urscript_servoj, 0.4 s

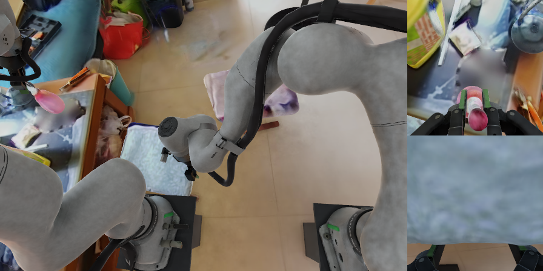R joints 20 67 43 -108 -64 137 19, 216 195 254, -10 -7 -99, 99 -10 -9, 91. L joints 45 9 -5 -119 43 128 -101, 393 769 623, -24 49 -84, 90 43 -1, 26. Camera 4 -5 1130, 37 20 -91, 8 -98 -18
servoj([0.3438, 1.1628, 0.7493, -1.8827, -1.1211, 2.3982, 0.3401]) # right
rq_move(0) # right
servoj([0.7889, 0.1636, -0.0941, -2.0721, 0.7561, 2.2304, -1.7643]) # left
rq_move(183) # left

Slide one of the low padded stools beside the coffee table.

servoj([0.3620, 1.2105, 0.7480, -1.8267, -1.1189, 2.3971, 0.3267]) # right
servoj([0.7862, 0.2117, -0.0924, -2.0333, 0.7719, 2.2416, -1.7687]) # left
rq_move(255) # left
